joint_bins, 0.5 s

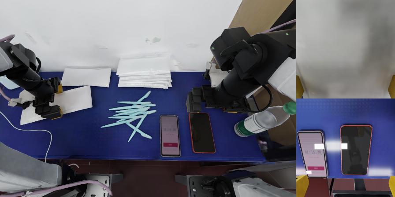R joints 12 78 66 -75 1 13, 225 -183 160, 6 0 -100, 0 -100 0, 94. L joints 25 104 70 -59 1 -82, 285 359 63, -3 -3 -100, 95 30 -4, 92. Camera 54 2 549, 46 1 -89, 1 -100 -1

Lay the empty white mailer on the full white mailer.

128 128 128 128 128 128 255 128 128 129 127 128 128 238
